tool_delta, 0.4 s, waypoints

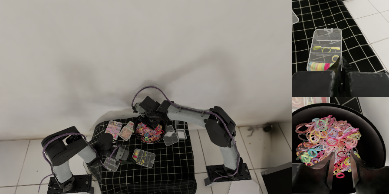R 14 940 411, -36 91 19, 47 1 88, 33. L -74 967 214, 93 24 -28, -29 -1 -96, 1. Camera 993, -1 84 54, 100 2 0

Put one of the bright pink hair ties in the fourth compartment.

R500500500500499500478 L500500500501500500499
